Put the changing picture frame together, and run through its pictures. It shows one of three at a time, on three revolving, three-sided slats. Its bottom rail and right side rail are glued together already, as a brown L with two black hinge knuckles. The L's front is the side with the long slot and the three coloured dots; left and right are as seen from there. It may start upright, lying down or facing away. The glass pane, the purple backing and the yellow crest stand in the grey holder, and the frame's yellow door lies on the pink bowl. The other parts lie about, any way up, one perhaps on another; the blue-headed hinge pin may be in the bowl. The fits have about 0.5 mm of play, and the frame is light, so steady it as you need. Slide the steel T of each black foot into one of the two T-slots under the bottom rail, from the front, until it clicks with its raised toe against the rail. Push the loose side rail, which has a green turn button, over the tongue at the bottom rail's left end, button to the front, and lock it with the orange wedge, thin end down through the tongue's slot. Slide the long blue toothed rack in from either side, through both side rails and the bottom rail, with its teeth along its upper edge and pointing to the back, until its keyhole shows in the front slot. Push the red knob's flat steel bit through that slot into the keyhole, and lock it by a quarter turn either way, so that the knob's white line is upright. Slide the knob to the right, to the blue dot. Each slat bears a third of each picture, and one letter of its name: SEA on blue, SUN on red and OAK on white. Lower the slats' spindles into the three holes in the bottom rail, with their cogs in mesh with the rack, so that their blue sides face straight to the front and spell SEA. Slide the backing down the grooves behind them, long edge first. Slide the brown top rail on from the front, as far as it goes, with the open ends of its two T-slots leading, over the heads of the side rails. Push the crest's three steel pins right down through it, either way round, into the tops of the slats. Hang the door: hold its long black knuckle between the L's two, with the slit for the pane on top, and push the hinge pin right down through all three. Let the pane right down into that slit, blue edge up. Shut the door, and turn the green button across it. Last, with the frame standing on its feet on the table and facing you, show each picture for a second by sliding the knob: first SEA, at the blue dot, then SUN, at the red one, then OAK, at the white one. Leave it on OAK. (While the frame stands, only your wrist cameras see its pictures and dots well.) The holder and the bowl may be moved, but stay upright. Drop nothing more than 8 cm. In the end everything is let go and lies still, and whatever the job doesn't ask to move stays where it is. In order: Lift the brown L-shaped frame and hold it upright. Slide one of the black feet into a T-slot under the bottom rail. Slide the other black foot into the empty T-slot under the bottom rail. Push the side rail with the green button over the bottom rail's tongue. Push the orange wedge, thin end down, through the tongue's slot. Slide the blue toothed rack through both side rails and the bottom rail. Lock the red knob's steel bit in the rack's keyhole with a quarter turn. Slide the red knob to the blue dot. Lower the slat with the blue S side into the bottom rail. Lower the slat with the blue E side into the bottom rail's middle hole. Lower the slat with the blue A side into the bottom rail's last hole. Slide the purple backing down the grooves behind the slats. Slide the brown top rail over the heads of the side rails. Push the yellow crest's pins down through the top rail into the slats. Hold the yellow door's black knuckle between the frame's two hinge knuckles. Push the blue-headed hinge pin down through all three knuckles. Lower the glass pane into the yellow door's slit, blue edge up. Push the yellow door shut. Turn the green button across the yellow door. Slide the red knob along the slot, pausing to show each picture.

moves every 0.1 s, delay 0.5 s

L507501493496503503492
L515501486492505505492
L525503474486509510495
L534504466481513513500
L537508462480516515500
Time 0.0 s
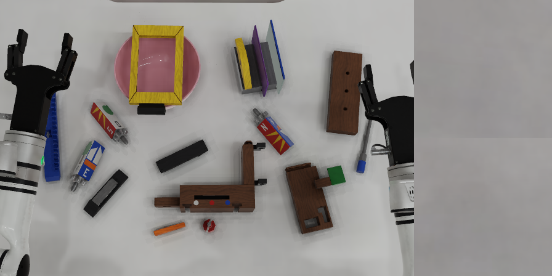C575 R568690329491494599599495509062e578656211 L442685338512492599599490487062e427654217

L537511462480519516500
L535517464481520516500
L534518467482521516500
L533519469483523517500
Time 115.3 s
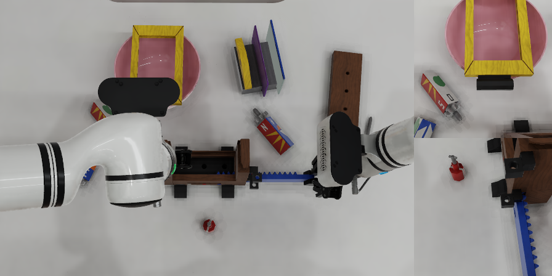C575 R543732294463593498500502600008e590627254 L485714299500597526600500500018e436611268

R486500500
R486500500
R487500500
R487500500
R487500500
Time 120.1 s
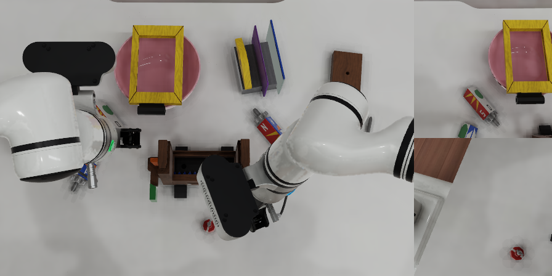C575 R510713277477597489460501592025e575614267 L468694301500597526600500500028e419595266

hold
hold
R496508498
R492517496
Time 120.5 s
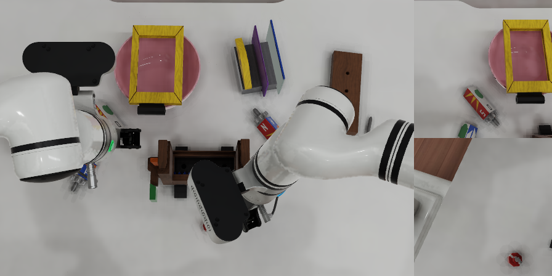C575 R509714278477597489458500591025e573615267 L468694301500597525600500500028e419595266

R490525495
R491525495
R492522496
R494516497
R496513498
R497512499
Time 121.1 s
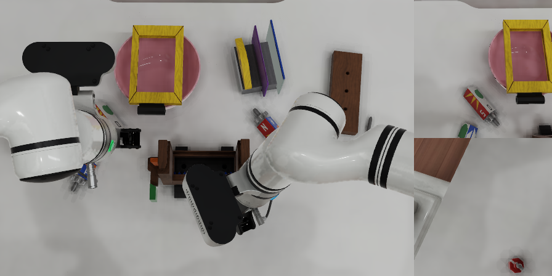C575 R506719277477597489458500591025e570617266 L468694301500597526600500500028e419595266

R498511499
R499509499
R499506500
R499506500
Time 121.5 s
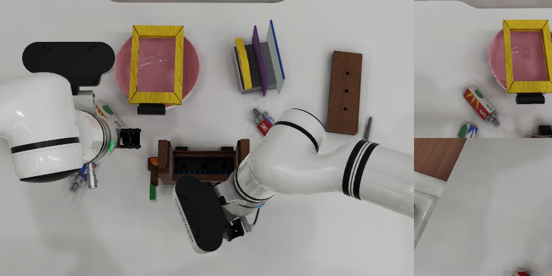C575 R503726275477597489458500591025e566622265 L468694301500597526600500500028e419595266

R499507500
R499508499
R500506500
R501503500
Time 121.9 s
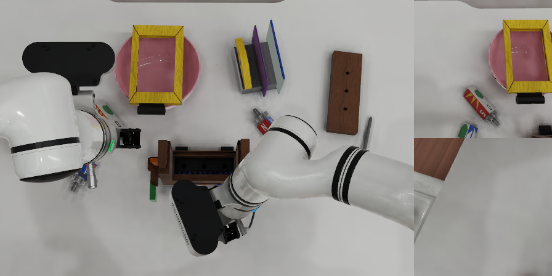C575 R502730275477597489458500591025e563625264 L468694301500597526600500500028e419595266

hold
R501501500501500500475
R501501500501500500475
R501500501500500500487
